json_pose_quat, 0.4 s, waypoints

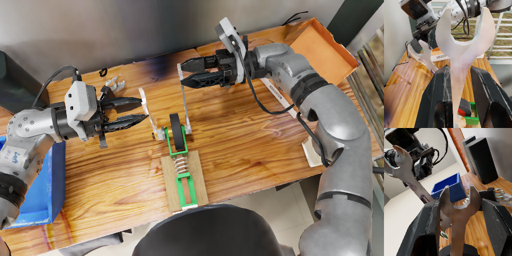R 357 -47 177, 9 100 0, 88 -8 -47, 39. L 299 46 204, -1 -99 -11, -100 1 2, 20. Camera 87 15 698, 30 -8 -95, -27 -96 0
{"right": {"position": [0.357, -0.047, 0.177], "rotation": [0.590, -0.622, -0.334, -0.392], "gripper": 0.039}, "left": {"position": [0.299, 0.046, 0.204], "rotation": [0.477, 0.529, -0.527, 0.463], "gripper": 0.020}}

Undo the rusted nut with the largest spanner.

{"right": {"position": [0.350, -0.045, 0.200], "rotation": [0.574, -0.600, -0.365, -0.421], "gripper": 0.000}, "left": {"position": [0.274, 0.046, 0.207], "rotation": [0.436, 0.483, -0.562, 0.511], "gripper": 0.000}}
